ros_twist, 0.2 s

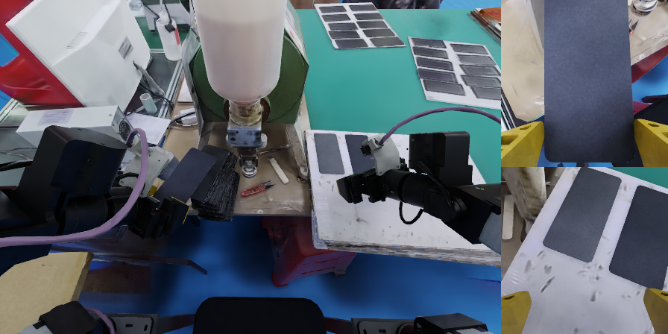R 325 -253 111, 63 20 -75, 35 -93 4, 90. L 227 173 183, 49 -29 -82, -48 -88 2, 71. Camera 58 5 561, 54 2 -84, 2 -100 -1

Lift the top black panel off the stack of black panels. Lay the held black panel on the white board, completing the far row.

right_twist: {linear: {x: -0.074, y: 0.087, z: 0.029}, angular: {x: -0.04, y: 0.04, z: 0.66}}
right_gripper: {position: 0.091}
left_twist: {linear: {x: -0.092, y: -0.009, z: 0.009}, angular: {x: 0.00, y: -0.05, z: -0.60}}
left_gripper: {position: 0.064}
